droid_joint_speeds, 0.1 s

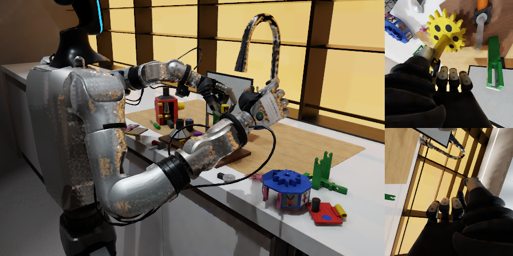R joints 4 -30 -22 -20 21 0 0, 316 -243 237, 63 73 26, -66 68 -33, 24, tips -6 -76 142, -4 -116 143, 3 -82 91, 19 -84 92, 32 -91 85. L joints -76 23 -58 2 5 48 -29, 360 -95 135, -12 -58 -81, 96 -28 5, 18, tips -1 86 136, -1 120 139, 6 89 85, 19 95 84, 32 100 78. Camera -221 -670 378, 60 73 -33, 77 -64 0

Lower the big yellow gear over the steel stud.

[0.00, 0.00, 0.00, 0.00, 0.00, 0.00, 0.00, 0.65, 0.000, 0.000, 0.000, 0.000, 0.000, 0.000, 0.000, 0.000, 0.000, 0.000, 0.000, 0.000, 0.000, 0.000, 0.000, 0.08, -0.01, -0.03, 0.00, 0.02, -0.03, 0.07, 1.00, 0.000, 0.000, 0.000, 0.000, 0.000, 0.000, 0.000, 0.000, 0.000, 0.000, 0.000, 0.000, 0.000, 0.000, 0.000]
